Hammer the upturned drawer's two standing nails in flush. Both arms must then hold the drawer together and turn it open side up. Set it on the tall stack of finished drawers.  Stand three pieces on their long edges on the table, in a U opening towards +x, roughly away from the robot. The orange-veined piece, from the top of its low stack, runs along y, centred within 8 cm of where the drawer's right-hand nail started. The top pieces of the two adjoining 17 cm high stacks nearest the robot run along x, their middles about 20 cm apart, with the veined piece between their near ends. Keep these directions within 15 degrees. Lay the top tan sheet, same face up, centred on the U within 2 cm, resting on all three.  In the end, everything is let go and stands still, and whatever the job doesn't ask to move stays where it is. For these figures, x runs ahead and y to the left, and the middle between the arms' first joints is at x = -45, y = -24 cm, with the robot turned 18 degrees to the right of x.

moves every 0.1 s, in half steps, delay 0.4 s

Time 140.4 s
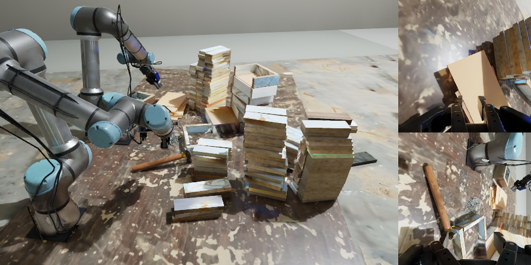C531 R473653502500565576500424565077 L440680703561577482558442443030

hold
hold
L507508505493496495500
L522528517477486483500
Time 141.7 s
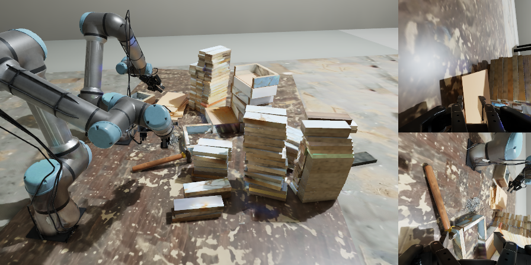C531 R473653502500565576500424565077 L445690711581554477549416478030

hold
hold
hold
hold
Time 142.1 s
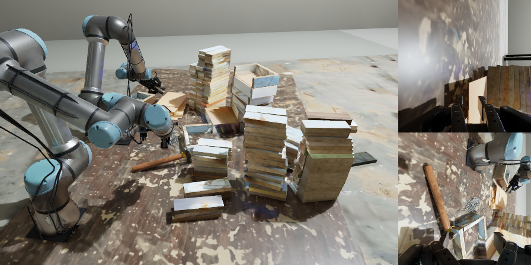C531 R473653502500565576500424565077 L446693713586546477544411488030

hold
L501506498
L503514499
L508520496
L515526495
L524522492
L531518490
L536512490
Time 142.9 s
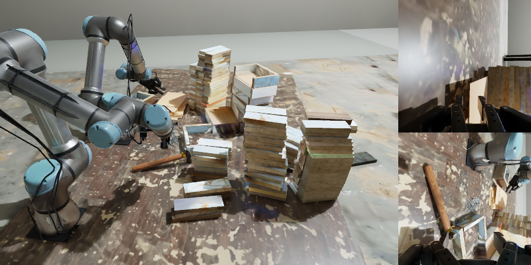C531 R473653502500565576500424565077 L446694714586546477544411488030

L540506489
L538504489
L536502490
L527500491
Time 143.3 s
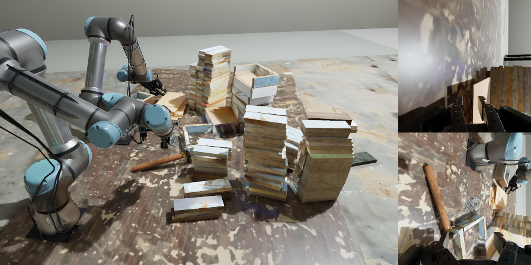C531 R473653502500565576500424565077 L449697713586546477544411488030

L517500494
L510500495
L505500498
L503500499501500498470
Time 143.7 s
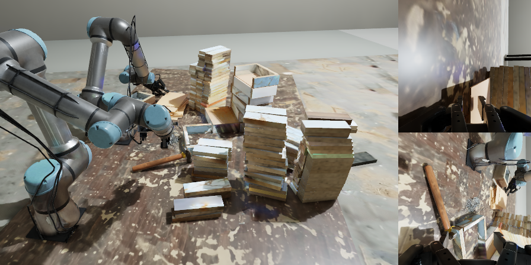C531 R473653502500565576500424565077 L453697712586546477544411488030

L501500498501500498470
L501502498500500500470
hold
L501494498500500500477
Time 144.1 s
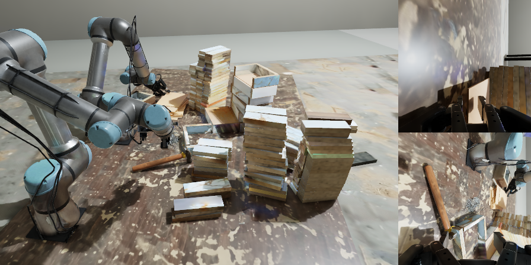C531 R473653502500565576500424565077 L454697712586546477544411488030

L501486498500500500486
L503474499500500500487
L503462499500500500487
L504456500
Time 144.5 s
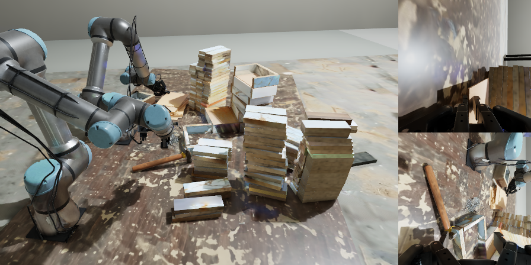C531 R473653502500565576500424565077 L454697711586545477544411488013

L506452500
L509450499500500500489
L509450499500500500490
L511450498500500500490
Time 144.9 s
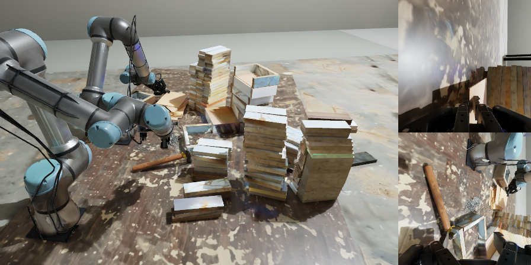C531 R473653502500565576500424565077 L454695711586545477544411488012

L514450497500500500492
L513450494500500500492
L510452491500500500493
L504454484
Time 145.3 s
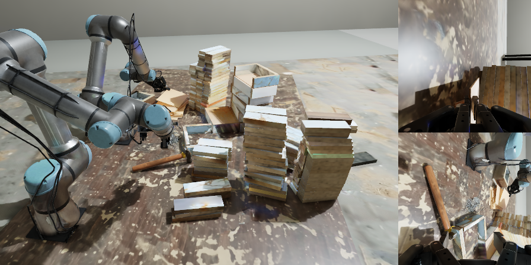C531 R473653502500565576500424565077 L455689711586545477544411489008

L498458478
L493460474
L490462471
L486464469
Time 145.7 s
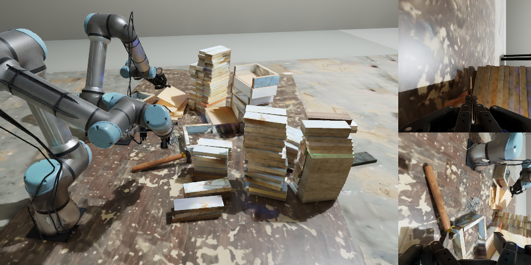C531 R473653502500565576500424565077 L457683710586545477544411489005

L484464468
L484464468
L482466468
L482466468
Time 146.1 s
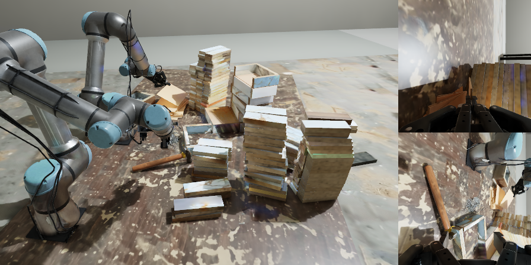C531 R473653502500565576500424565077 L456679707586545477544411489004

L482466468
L482466468
L482464468
L482464468
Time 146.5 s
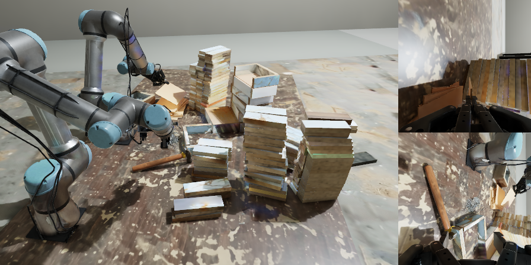C531 R473653502500565576500424565077 L455675703586545477544411489004

L482464468
L483468470
L486472475
L490478481
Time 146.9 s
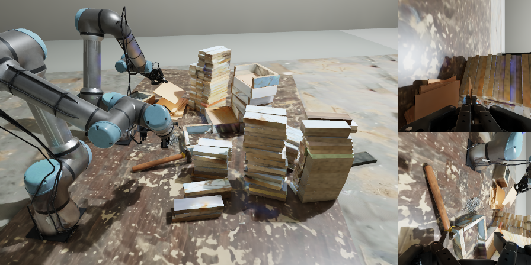C531 R473653502500565576500424565077 L453672699586545477544411489004

L492486488
L494490493
L497494497
L496496499
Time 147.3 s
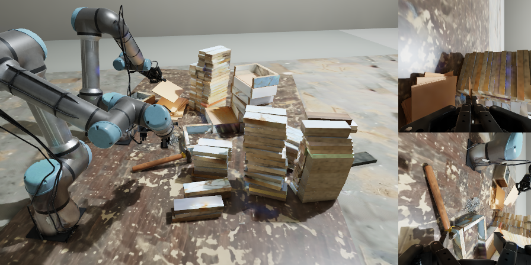C531 R473653502500565576500424565077 L451668696586545477544411489004

L497496501
hold
hold
hold
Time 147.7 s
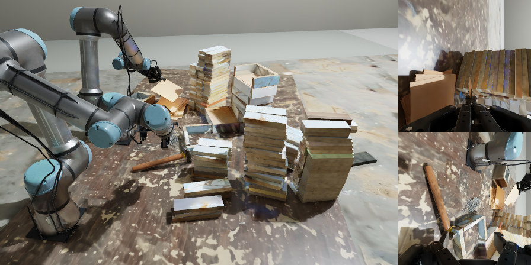C531 R473653502500565576500424565077 L451667695586545477544411489004

hold
hold
hold
hold
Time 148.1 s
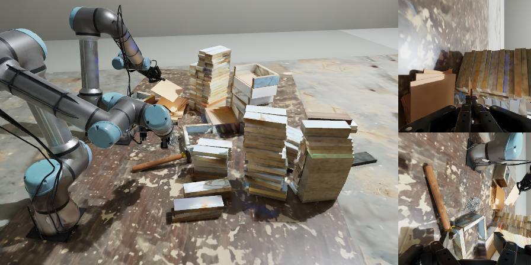C531 R473653502500565576500424565077 L450667694586545477544411489004

hold
L504500500501502503496
L513492500508506507496
L525482503516514514496
L541464505526524522496
L556444504536534530496
L567418504547544539496
L575390498558554545496
L576358490567560549496
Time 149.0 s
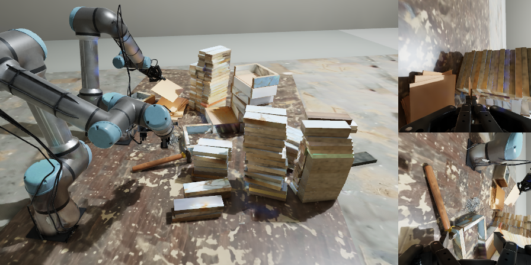C531 R473653502500565576500424565077 L451666695584548476546412485004

L573326482577566552496
L562292470583570552496
L546262457589572553496
L529308462571556539496
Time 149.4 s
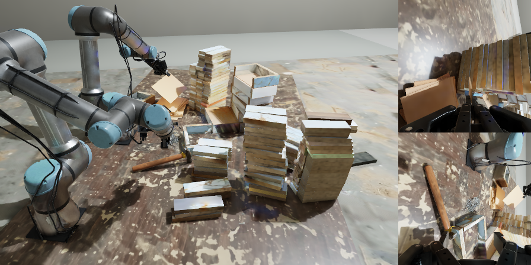C531 R473653502500565576500424565077 L459657696572565473554425462004

L511288453573556538496
L491268445576554537496
L469238435582558537496
L469286446566546529496
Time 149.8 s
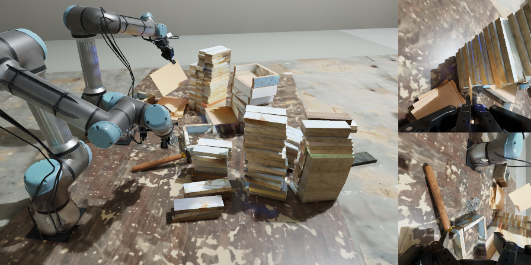C531 R473653502500565576500424565077 L468631692545588484549460423004

L447274442569546528496
L428270441569544526496
L408258438572544525496
L420310451557534519496
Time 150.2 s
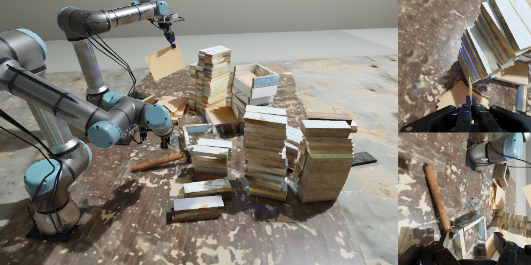C531 R473653502500565576500424565077 L467608687532595501536489407004

L410316456556532517496
L404330460550528514496
L402340465548526514496
L407360469543522512496
